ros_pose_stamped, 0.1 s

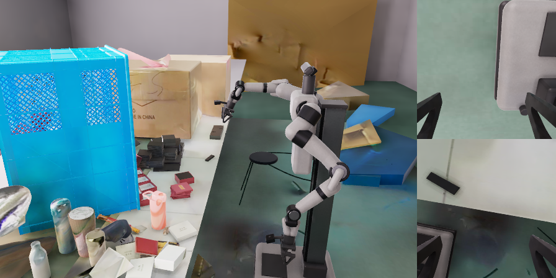R 502 -455 235, 40 8 -92, 21 -98 1, 89. L 95 305 -226, 7 0 -100, 0 -100 0, 89. Base. Camera 250 1715 891, 15 -93 -34, -99 -16 0
right_pose: {position: {x: 0.5024, y: -0.4547, z: 0.2355}, orientation: {x: -0.973, y: -0.101, z: -0.205, w: 0.018}}
right_gripper: {position: 0.0892}
left_pose: {position: {x: 0.0951, y: 0.3053, z: -0.2261}, orientation: {x: 0.999, y: 0.002, z: 0.038, w: 0.001}}
left_gripper: {position: 0.0890}
base: {forward: 0.0000, left: 0.0000, turn_left: 0.000}

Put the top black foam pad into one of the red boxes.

right_pose: {position: {x: 0.5023, y: -0.4548, z: 0.2355}, orientation: {x: -0.973, y: -0.101, z: -0.206, w: 0.018}}
base: {forward: 0.0092, left: 0.0040, turn_left: 0.000}
